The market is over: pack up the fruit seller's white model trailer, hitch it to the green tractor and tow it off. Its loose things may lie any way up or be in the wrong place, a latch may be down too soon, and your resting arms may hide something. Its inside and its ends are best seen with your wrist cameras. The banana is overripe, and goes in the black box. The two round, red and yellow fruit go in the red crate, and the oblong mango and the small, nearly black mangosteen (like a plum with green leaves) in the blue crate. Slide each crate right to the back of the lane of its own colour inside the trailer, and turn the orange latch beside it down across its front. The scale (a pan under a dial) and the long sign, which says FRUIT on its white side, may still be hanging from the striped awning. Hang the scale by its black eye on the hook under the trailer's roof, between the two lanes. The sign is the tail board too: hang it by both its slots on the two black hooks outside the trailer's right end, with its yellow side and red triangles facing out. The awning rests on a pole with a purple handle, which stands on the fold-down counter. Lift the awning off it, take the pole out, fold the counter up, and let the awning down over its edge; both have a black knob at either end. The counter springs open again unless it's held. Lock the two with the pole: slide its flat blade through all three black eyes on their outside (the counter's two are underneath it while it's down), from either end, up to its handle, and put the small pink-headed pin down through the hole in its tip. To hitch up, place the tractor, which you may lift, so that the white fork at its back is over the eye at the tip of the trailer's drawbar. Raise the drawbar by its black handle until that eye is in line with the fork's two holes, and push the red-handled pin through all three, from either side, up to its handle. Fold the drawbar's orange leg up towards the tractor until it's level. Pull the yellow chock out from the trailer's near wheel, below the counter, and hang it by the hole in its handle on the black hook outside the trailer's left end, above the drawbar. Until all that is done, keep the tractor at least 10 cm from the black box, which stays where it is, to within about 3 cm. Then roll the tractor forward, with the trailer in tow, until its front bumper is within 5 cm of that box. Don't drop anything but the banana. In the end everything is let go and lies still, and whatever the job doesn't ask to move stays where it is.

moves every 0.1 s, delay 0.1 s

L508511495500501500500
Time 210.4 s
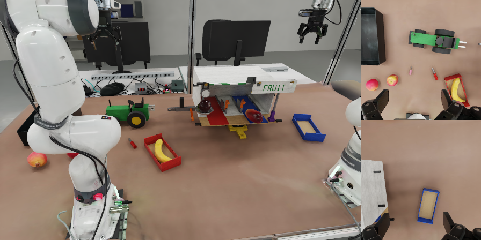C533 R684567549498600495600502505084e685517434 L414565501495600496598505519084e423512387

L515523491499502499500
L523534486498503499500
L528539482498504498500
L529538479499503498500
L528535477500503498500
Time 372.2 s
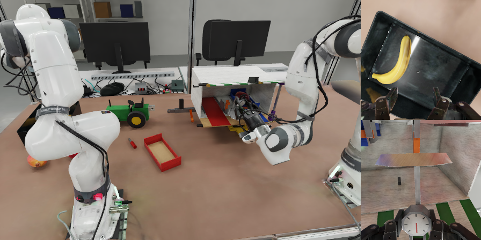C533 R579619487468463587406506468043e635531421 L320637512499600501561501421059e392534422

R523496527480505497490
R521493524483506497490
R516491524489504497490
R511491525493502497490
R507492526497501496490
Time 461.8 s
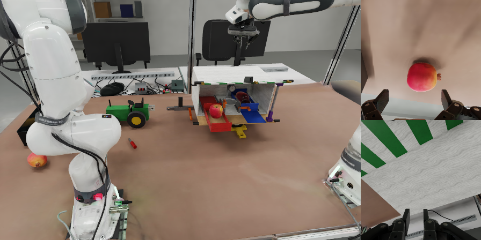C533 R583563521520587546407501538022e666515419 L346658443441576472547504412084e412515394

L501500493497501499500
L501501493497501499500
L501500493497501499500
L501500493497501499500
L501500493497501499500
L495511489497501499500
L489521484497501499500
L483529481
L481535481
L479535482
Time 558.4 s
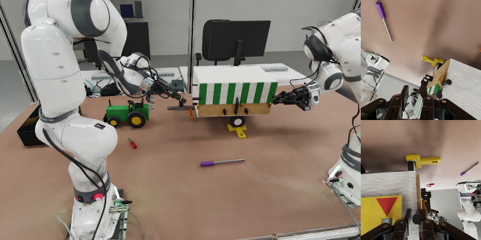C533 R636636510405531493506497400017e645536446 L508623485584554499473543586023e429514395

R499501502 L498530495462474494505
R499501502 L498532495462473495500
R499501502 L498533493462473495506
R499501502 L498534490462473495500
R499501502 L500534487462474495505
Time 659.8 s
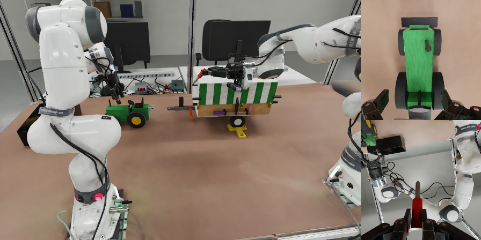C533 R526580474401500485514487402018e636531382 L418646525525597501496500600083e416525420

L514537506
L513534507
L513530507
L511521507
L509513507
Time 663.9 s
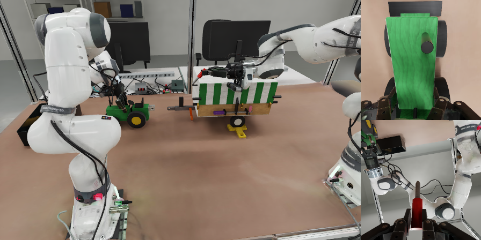C533 R526580474401500486514487402018e636531382 L422659526526597500496501600055e416530426

L499468500
L499468501
L499468501
L499469501
L499469501
L499469501
L499469501
L499469501
L498470502
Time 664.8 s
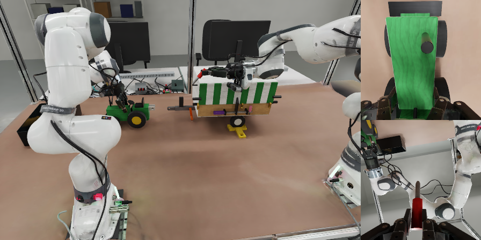C533 R526580474401500486514487402018e636531382 L423657526526596499497502600055e417529425

L497475502
L496485501
L495494500
L495500499
L495502499
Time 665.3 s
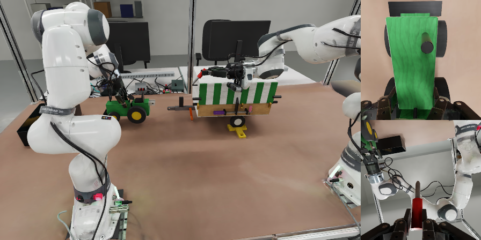C533 R526580474401500485514487402018e636531382 L423650526527596501497500600055e417527423

L495502500
L495502500
L495501500
L495501500
L496501500
L496501500
L496501500
L496501500
L500502502
L504502504
L508503506
L512503508
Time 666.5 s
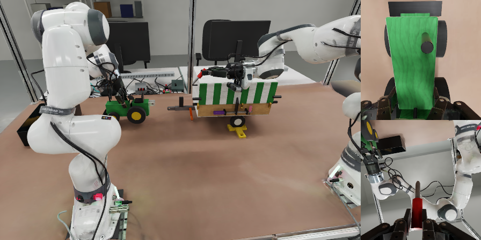C533 R526580474401500485514487402018e636531382 L423650526526597500496501600055e417527423

L514503509
L514504511
L513504512
L512505514
L512505515501499500490
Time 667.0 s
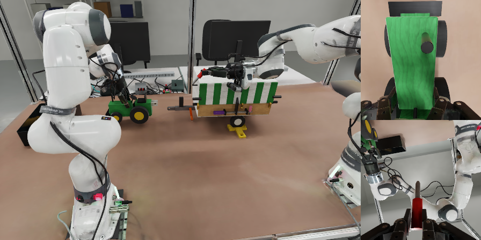C533 R526580474401500485514487402018e636531382 L428650526526597499496502600055e418527423

L512505517
L513505517
L513505517
L513505517502498501490
L513505517
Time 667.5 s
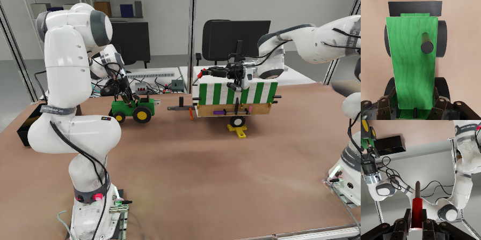C533 R526580474401500485514487402018e636531382 L432651528526596499495502600055e419528424

L513505517
L513505516
L513505516
L513506517
L515506517
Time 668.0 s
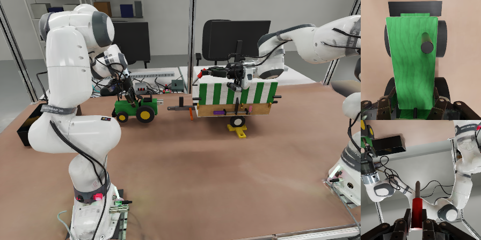C533 R526580474401500485514487402018e636531382 L436651530526597500495502600055e420529425

L518507517
L521509516
L524510515
L525511514
L525511514
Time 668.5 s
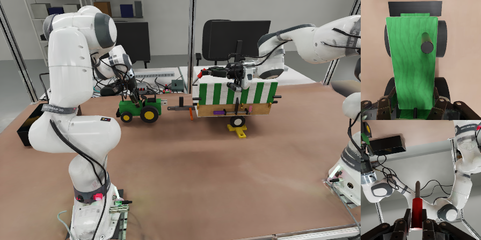C533 R526580474401500485514487402018e636531382 L443653531526597500495502600055e422530427

L517509513
L510507512
L504505512
L501504511
L501503511
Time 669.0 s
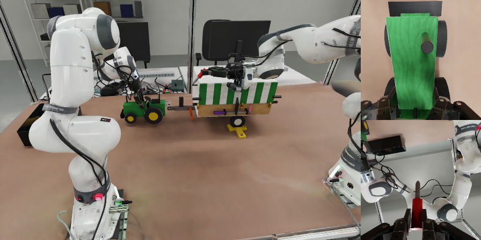C533 R526580474401500485514487402018e636531382 L447654532526597500495502600055e423531428

L501503511
L501503511
L501503511
L501503509
L502503507
L502503503
L502501501
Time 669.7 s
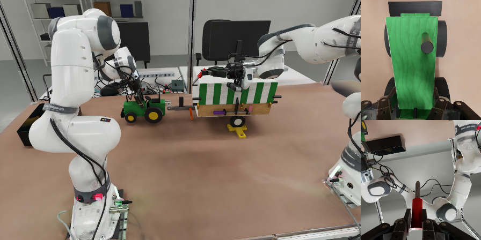C533 R526580474401500485514487402018e636531382 L447655534525597501494500600055e423532429

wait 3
L502503500
L502506500
L502509500
L502511500
L502509500
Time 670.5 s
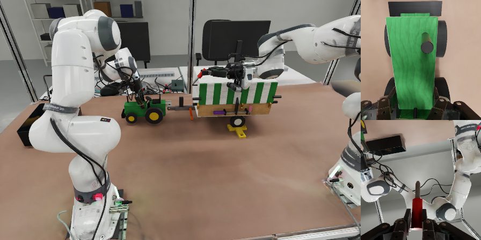C533 R526580474401500485514487402018e636531382 L448657535525597501494500600055e424533430

L501506500
L501503500
hold
hold
hold
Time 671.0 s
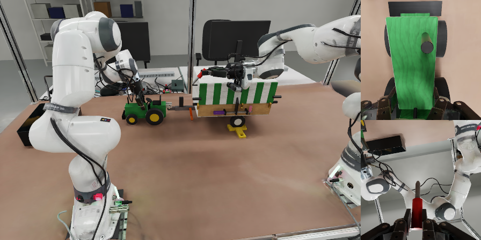C533 R526580474401500485514487402018e636531382 L448658535525597501494500600055e424534431

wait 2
L499500499500499500523
L499500499500499500523
L500500499500499500523
L500502496499500500517
L499512489497500500505
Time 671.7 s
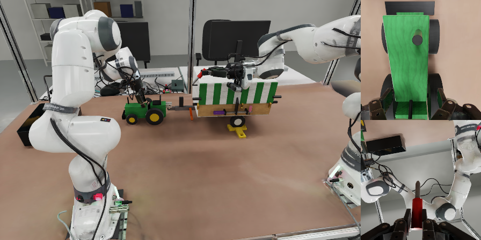C533 R526580474401500485514487402018e636531382 L449653538526596505493496600078e424533430

L498522484496501500500
L498526482495501500500
L498527482495501500500
L498527482495501500500
L498527482495501500500
L498527482495501501500
L498527482495501501500
L498525484495501500500
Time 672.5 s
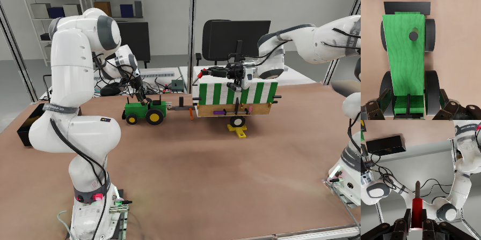C533 R526580474401500485514487402018e636531382 L449653538526596505493497600078e423532429

L498522487496501500500
L498520489496501500500
L498520489497501500500
L499520489497501500500
L499520489497501500500
L499520489497501500500
L499520489497501500500
L499520489497501500500
L499517491497501500500
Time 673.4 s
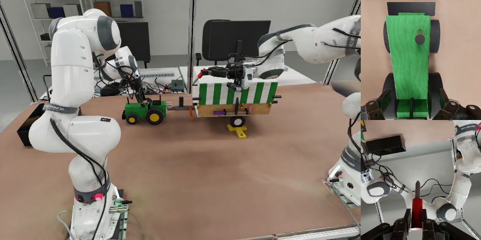C533 R526580474401500485514487402018e636531382 L448655536526597503493499600078e423533430

L499512495
L499505499
hold
hold
hold
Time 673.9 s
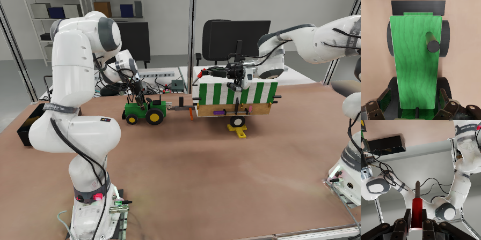C533 R526580474401500485514487402018e636531382 L448659534526597501493501600078e423534431

hold
hold
hold
hold
hold
hold
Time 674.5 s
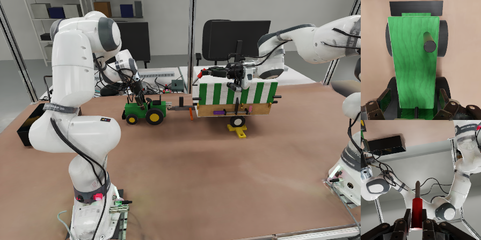C533 R526580473401500485514487402018e638532379 L448658535526597502494500600078e423533430

hold
R502500491502503497490 L497489499
R505500483505506494490 L494477499
R506501473509512487490 L492466497
R508503465513516481490 L490458495
R505505463516518475490 L493459493
R502505466518519471490 L496465492498501501500
R498505479519518469490e512545436 L509469492497503503500
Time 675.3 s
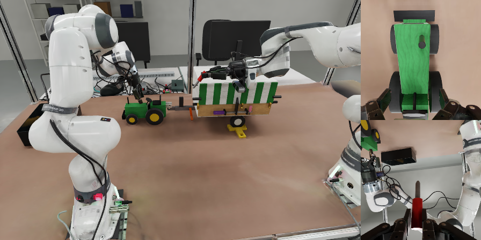C533 R525581463403522502498498400018e644535364 L445645536527596503494499600078e423530427

R493505491519517468490e500541456 L519472493496505504500
R488505504518513469490 L536475498496506506494
R483506513516511471490 L550477502496505507494
R477510522516507470490 L561480506496503509491
R473512529517504468490 L567484510497501510500
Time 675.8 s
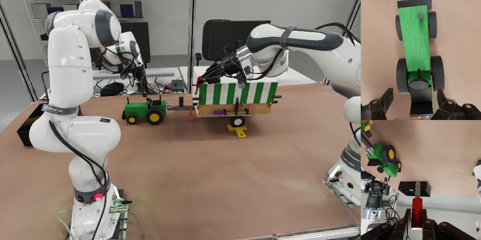C533 R519585458422559521490521403018e642547352 L458635534522598498502502600071e427529425

R468515533519500467490 L570491514498499511492
R465518532519496466490 L571497517499497511495
R464522532520492467490 L572503515499494512492
R464525531520489467490 L572506513500493512500
R465528530522486469490 L566507510500492510493
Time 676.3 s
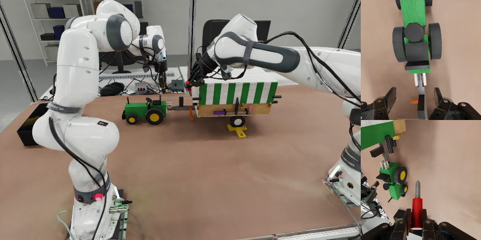C533 R507596467451582530512540409018e625556364 L486631536509600498501502600060e437533428

R466528528522483470490 L559507508501493509500
R467530527523479471490 L544506506501493507495
R469531526524476472490 L532505506501494506500
R471532528525473473490 L516504506500495505500
R473532528525472475490 L505503506500496504500
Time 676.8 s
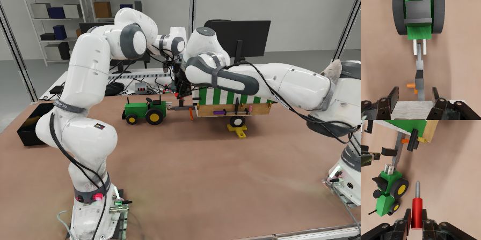C533 R497615476476588541549547427018e611570379 L505632536503600500497501600055e446539432

R476534531525470476490 L499503506500496504500
R476534534525469478490 L497502505500497503500
R477536538526468480490 L497502503500497503500
R478537540526467482490 L497503503500497503500
R481534538525468484490e495529514 L497503502500497503500
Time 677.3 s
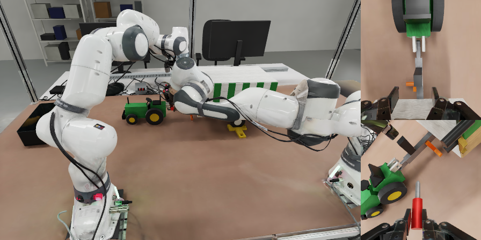C533 R493640489486583555583540461018e605586390 L506632537503600500496501600055e447541433

R483530534523469486490e497523511 L497503502500497503500
R483520526519473489490 L497503502500497503500
R484510520517476491490 L497503502500497503500
R484498514514480494490 L497503502500497503500
R484491509513483496490e500498503 L499503502500497503500
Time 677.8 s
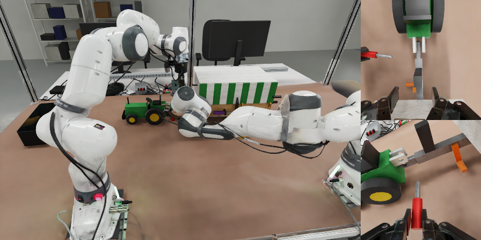C533 R493661502483574565596528494018e604598395 L505632537502600500495500600055e448541433

R483482503510487498490e500492500 L500502502
R483475498507490500490 L502501501
R483469495504492502490 L502501501
R483465494504493502490
R484465494504494502490
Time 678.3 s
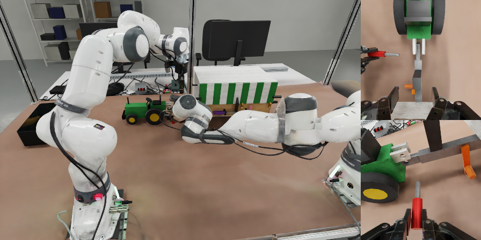C533 R493665504481571568597525502018e604600396 L505633538500600500493500600055e448542433

R485466494503494502490
R485466494503494502490
R484466494503494502490
R484466494503494502490
R484466494503495502490
R485466494503495502490
R485466494503495502490
R485466494503495502490
R485466494503495502490
R485466494503495502490
R488470495502495502490
R493479496501497501490
